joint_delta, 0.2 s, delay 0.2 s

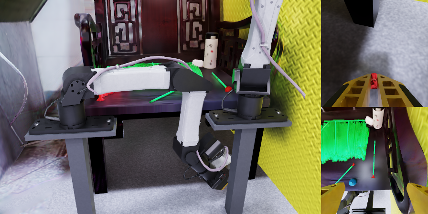R joints -14 76 98 -83 -6 -10, 274 -278 657, 50 -1 -87, -3 -100 -1, 94. L joints -75 182 87 47 0 -2, 126 -233 21, 18 -64 -75, -96 -28 1, 7. Camera -581 75 638, 92 -10 -39, -11 -99 0

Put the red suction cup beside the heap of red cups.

L499453439510499500493
